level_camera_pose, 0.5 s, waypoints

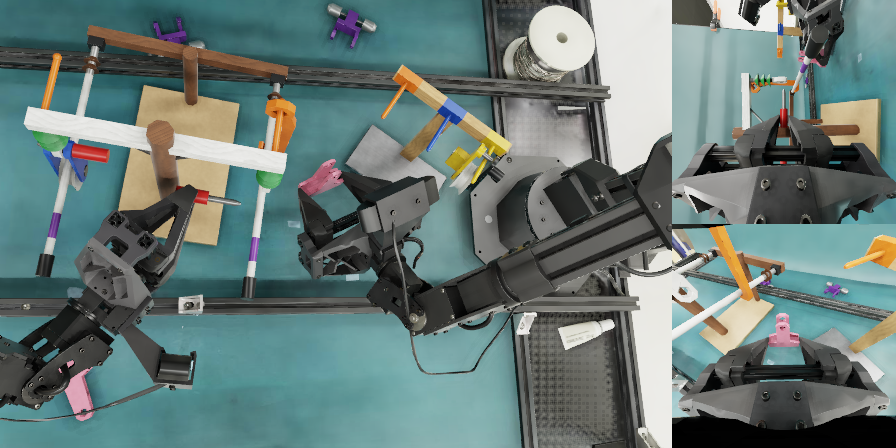R 143 682 202, -43 48 77, 89 7 46, 53. L -19 586 150, 60 9 80, -2 99 -11, 12. Camera 758, 22 95 22, 98 -22 0
R536671301457548577589507546053 L495647287560509580498599489012

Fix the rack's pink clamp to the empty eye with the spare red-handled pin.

R527675300420545539546506589041 L495647287560509579498599490000
